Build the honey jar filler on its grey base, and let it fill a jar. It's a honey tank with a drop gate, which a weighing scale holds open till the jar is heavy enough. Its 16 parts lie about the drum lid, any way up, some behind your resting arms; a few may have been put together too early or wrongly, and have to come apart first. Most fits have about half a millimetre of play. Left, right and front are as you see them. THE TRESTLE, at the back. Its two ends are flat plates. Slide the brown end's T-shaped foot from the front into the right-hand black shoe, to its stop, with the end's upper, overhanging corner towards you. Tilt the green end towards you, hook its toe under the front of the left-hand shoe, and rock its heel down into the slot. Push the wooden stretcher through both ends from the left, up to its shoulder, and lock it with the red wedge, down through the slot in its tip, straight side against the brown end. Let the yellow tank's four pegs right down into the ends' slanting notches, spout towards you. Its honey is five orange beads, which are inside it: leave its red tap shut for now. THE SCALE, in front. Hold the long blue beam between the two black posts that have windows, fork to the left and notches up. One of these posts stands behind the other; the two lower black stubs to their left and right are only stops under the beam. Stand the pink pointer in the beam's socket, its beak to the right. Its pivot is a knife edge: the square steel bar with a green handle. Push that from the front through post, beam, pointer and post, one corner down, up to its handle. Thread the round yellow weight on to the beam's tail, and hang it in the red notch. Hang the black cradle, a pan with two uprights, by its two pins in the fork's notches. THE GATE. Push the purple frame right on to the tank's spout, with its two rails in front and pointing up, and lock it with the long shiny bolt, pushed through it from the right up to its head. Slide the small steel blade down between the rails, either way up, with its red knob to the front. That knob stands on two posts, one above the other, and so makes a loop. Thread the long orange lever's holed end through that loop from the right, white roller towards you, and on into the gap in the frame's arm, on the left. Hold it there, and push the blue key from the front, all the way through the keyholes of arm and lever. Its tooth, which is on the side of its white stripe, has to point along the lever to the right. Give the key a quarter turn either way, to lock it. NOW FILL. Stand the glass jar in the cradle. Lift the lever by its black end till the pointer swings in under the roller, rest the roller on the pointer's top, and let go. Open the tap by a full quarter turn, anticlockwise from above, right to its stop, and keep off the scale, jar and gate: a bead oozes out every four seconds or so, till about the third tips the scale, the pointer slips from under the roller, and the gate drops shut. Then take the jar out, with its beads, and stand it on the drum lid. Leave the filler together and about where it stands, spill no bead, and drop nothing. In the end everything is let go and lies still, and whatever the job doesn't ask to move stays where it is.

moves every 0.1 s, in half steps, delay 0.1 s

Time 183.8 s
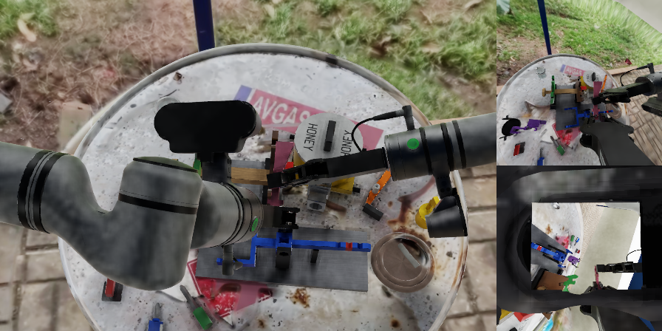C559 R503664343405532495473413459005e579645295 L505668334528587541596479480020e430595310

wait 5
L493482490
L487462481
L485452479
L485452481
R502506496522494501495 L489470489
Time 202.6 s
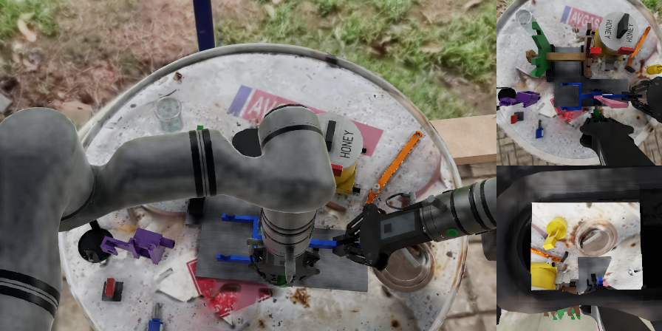C559 R527697335430571505492500400008e593651280 L509696323501600501600499491014e456610313

L501498514
L501498516
L501500512
L501500514
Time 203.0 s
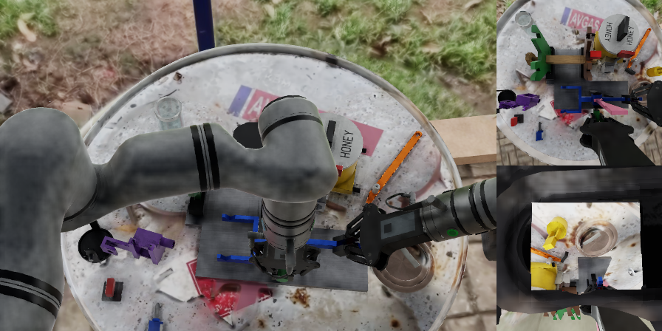C559 R527697335430571505492500400008e593651280 L509696325501600500600499491014e456610313

L501500516
L501498512
L500498506
L500500504
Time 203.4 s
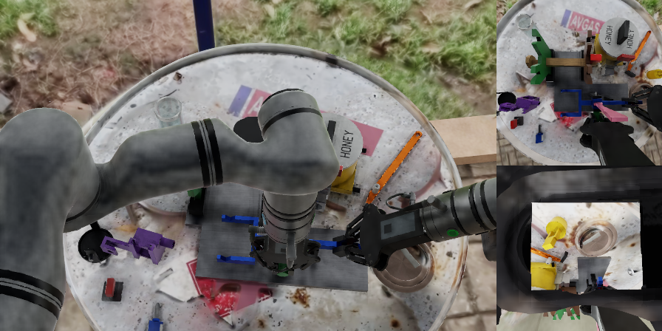C559 R527696334430571505493500400008e593651280 L509696327501600501600499491014e457610313

hold
hold
hold
hold
R500502500 L500500502
R500504500 L500502500
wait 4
R500502500500500500514 L502500500500500500514
R500502500500500500511 L502500500500500500511
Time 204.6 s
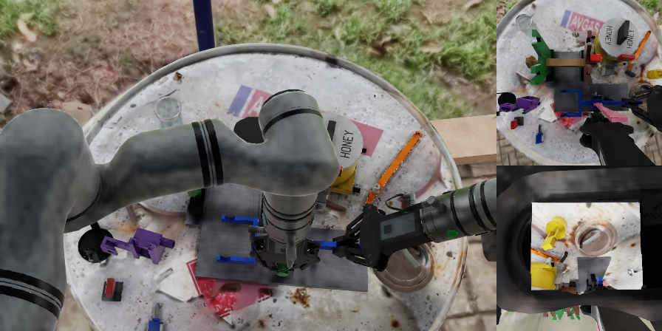C559 R527697334430571505493500400009e593652280 L509696327501600501600500491016e457610313

R500500500500500500508 L500500498500500500508
L500500492
L500502494
L500502496
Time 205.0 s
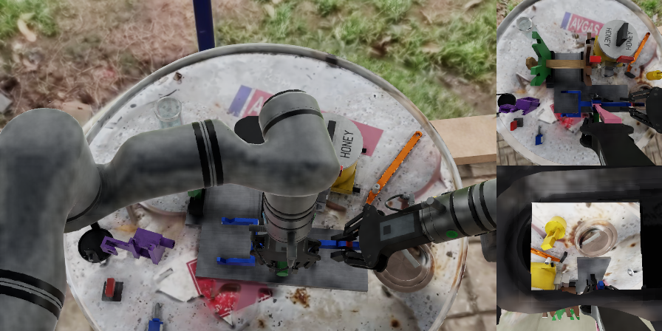C559 R527697334430571505493500400018e593652280 L509696328501600502600499491024e457610313

hold
hold
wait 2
R520480499498502498500 L500476498
R538458498498504498500 L500452498
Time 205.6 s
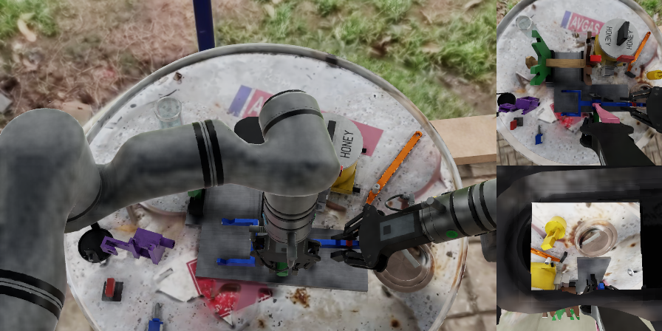C559 R528696334430571504492499400018e594650280 L509695327500600501600500491024e457608313

R549442509489520489500 L500428502
R551438513481536479500 L500418502
R560446530478548471500 L500426504
R571458542474560466500 L500436504
